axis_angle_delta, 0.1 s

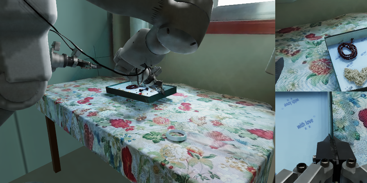R 563 -137 50, 76 -5 -65, -1 -100 6, 2. L 425 219 163, 96 -12 -24, -13 -99 -3, 100. Camera -150 -669 327, 68 68 -29, 71 -71 0

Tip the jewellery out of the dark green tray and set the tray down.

right position: 2.8 -1.5 4.0; rotation: -0.63 -0.70 0.35 5.5; gripper: 0.0
